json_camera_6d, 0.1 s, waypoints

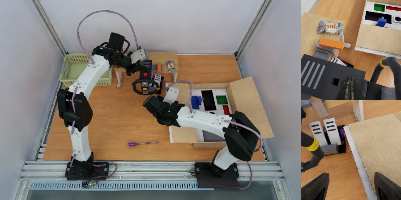R 77 -2 930, 12 -41 91, 94 33 2, 54. L -31 -153 914, 77 16 62, 24 83 -50, 0. Camera 961, 0 -50 -86
{"right": {"position": [0.077, -0.002, 0.930], "rotation": [0.312, -0.851, -0.424, 0.943, 0.333, 0.024], "gripper": 0.054}, "left": {"position": [-0.031, -0.153, 0.914], "rotation": [0.598, -0.528, -0.602, 0.236, 0.835, -0.498], "gripper": 0.000}}

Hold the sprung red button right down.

{"right": {"position": [0.065, -0.017, 0.917], "rotation": [0.257, -0.789, -0.557, 0.955, 0.294, 0.024], "gripper": 0.055}, "left": {"position": [-0.030, -0.153, 0.913], "rotation": [0.601, -0.531, -0.597, 0.236, 0.832, -0.502], "gripper": 0.000}}
